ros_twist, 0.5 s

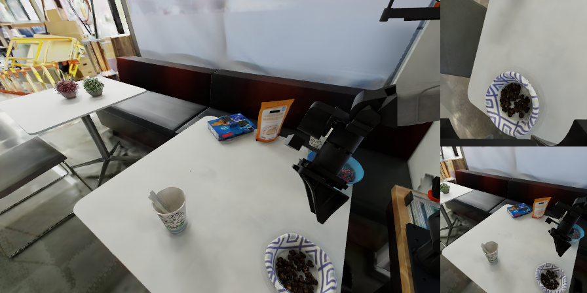R 254 90 137, 21 62 -76, 26 -78 -56, 50. Camera 302 403 509, 45 -66 -60, -84 -55 -3

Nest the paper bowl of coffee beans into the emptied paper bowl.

finished: true
